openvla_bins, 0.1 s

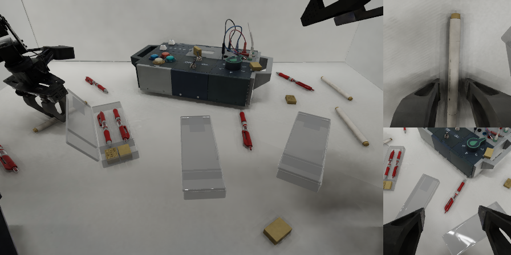R 174 -141 289, -41 21 89, 87 -22 45, 68. L -323 -31 546, 11 67 73, 88 27 -39, 28. Camera 312, 0 -81 -59

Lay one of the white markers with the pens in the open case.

128 128 128 128 128 128 255 128 128 128 128 128 128 103
